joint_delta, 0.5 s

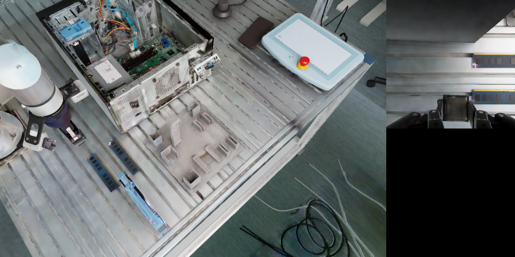R joints 12 -120 153 -123 -89 -257, 184 178 72, 0 0 -100, 100 1 0, 37. Camera 662 209 770, -36 29 -89, 65 76 -2

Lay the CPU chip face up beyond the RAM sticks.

R506600570332500505463
